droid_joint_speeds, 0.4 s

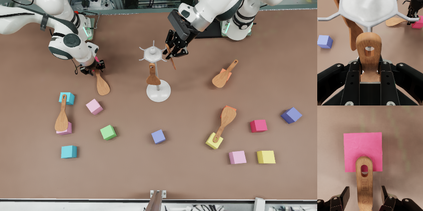R joints -70 51 80 -158 -76 127 -122, 284 -368 41, -8 -3 -100, -35 94 0, 60. L joints -45 -13 -10 -144 -48 169 52, 363 62 336, 29 -61 -74, -90 -44 1, 26. Camera 849 48 1079, -31 -3 -95, 0 100 -3

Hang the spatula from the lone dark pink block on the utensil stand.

[0.01, -0.02, -0.01, 0.00, 0.00, 0.02, 0.00, 0.32, 0.00, 0.00, 0.00, 0.00, 0.00, 0.00, 0.00, 1.00]
